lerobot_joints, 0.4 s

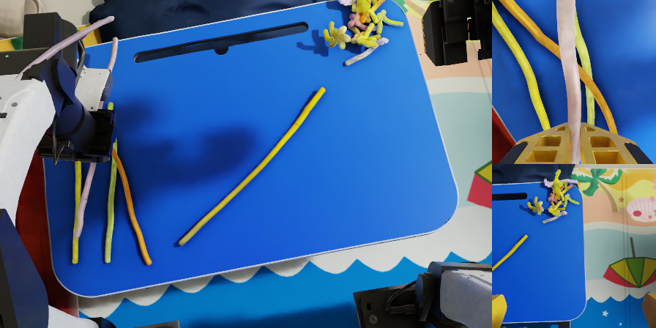R joints -12 76 97 -84 -5 -11, 269 -271 303, 47 -1 -89, 1 -100 1, 94. L joints -5 97 66 -60 1 8, 288 207 63, -1 0 -100, -22 -97 1, 3. Camera 5 2 847, 28 -1 -96, -15 -99 -4
{"right_j1.pos": -12.0, "right_j2.pos": 75.8, "right_j3.pos": 97.3, "right_j4.pos": -84.3, "right_j5.pos": -4.9, "right_j6.pos": -10.8, "right_grip.pos": 100, "left_j1.pos": -5.1, "left_j2.pos": 96.6, "left_j3.pos": 65.8, "left_j4.pos": -60.1, "left_j5.pos": 0.6, "left_j6.pos": 8.4, "left_grip.pos": 3}

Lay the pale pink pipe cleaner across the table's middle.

{"right_j1.pos": -12.0, "right_j2.pos": 75.8, "right_j3.pos": 97.3, "right_j4.pos": -84.3, "right_j5.pos": -4.9, "right_j6.pos": -10.8, "right_grip.pos": 100, "left_j1.pos": -12.0, "left_j2.pos": 98.7, "left_j3.pos": 68.3, "left_j4.pos": -60.5, "left_j5.pos": 0.6, "left_j6.pos": 16.5, "left_grip.pos": 0}
